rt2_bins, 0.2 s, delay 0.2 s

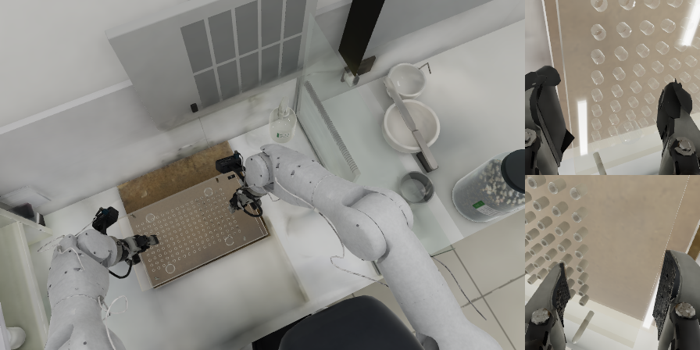R 515 -11 68, 1 37 -93, 11 -92 -37, 61. L 516 278 69, 9 -36 -93, 9 -92 37, 61. Camera 212 55 1183, 31 -14 -94, -41 -91 0

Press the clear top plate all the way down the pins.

0 128 128 128 128 127 128 131 128 128 128 128 128 128 130
